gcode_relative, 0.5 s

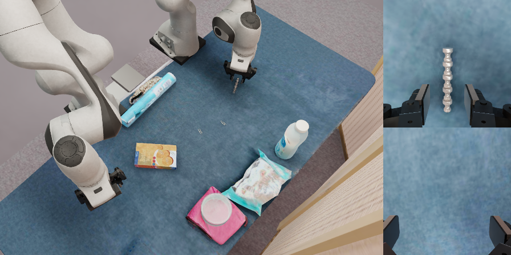R 317 -458 191, 1 0 -100, -28 -96 0, 85. L 316 239 59, 0 0 -100, -91 -41 0, 34. Camera 699 -484 1163, -30 34 -89, 75 66 0

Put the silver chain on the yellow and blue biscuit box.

T1 G91 G1 X-0.2 Y-8.4 Z2.6 A0.0 B-0.3 C-0.6 S85.0
T2 G91 G1 X0.2 Y-0.4 Z-1.3 A-0.1 B0.1 C0.0 S34.2
